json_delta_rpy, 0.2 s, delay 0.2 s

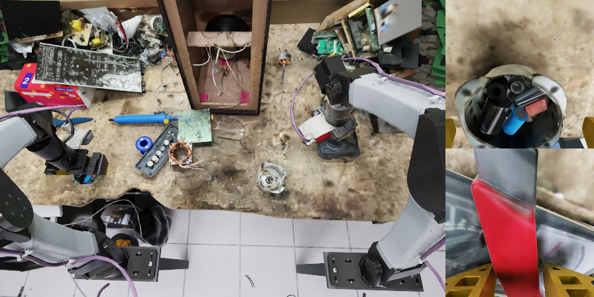R 365 -261 51, 14 -22 -96, 89 46 2, 33. L 236 439 45, -2 -1 -100, 0 -100 1, 93. Camera 0 -6 726, 41 7 -91, 3 -100 -7

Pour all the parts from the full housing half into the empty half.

{"right": {"position": {"x": -2.0, "y": -1.5, "z": -0.8}, "rotation": {"roll": 0.0, "pitch": 0.1, "yaw": -2.5}, "grip": 0.23}, "left": {"position": {"x": -0.2, "y": -0.3, "z": -4.3}}}
